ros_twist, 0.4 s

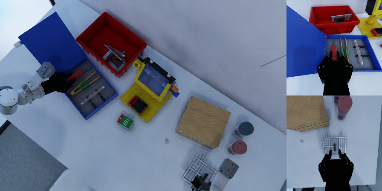R 489 -330 76, 36 1 -93, 1 -100 0, 29. L 510 316 35, 82 -19 -54, -23 -97 -1, 20. Camera 383 -143 1030, 23 17 -96, 60 -80 0

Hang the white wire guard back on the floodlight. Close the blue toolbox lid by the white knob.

right_twist: {linear: {x: 0.000, y: -0.001, z: -0.001}, angular: {x: 0.00, y: 0.00, z: 0.00}}
right_gripper: {position: 0.030}
left_twist: {linear: {x: 0.000, y: -0.001, z: 0.000}, angular: {x: 0.00, y: 0.00, z: 0.00}}
left_gripper: {position: 0.033}
